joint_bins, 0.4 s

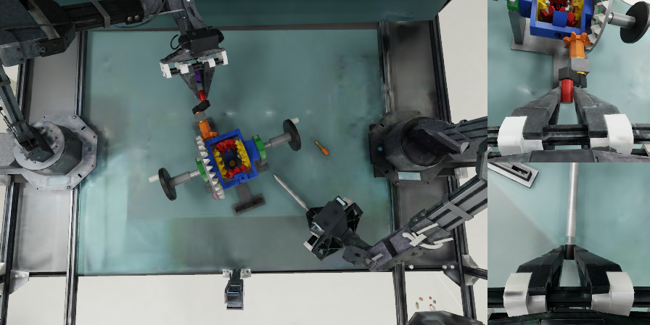R joints 54 11 36 -41 59 124, -173 -199 46, 42 39 -82, 73 -69 5, 13. L joints 38 29 1 -44 91 110, 124 80 112, -78 -15 -61, -36 90 25, 13. Camera -161 -10 797, 16 -2 -99, -2 -100 2

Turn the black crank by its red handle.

131 135 127 128 127 148 0 128 128 128 128 128 128 35
